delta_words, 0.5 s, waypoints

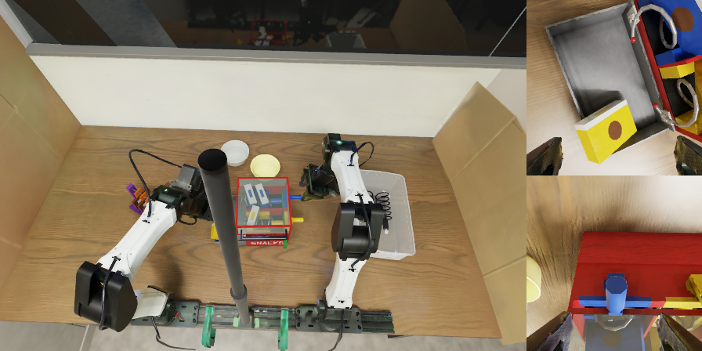R 152 857 483, -44 90 -1, 3 0 -100, 54. L -141 845 405, 36 89 30, 91 -26 -31, 69. Camera 1008, 2 84 54, 100 -2 0

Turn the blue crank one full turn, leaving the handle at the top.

R left 18 down 35 near 2 open 1 L right 0 open 1
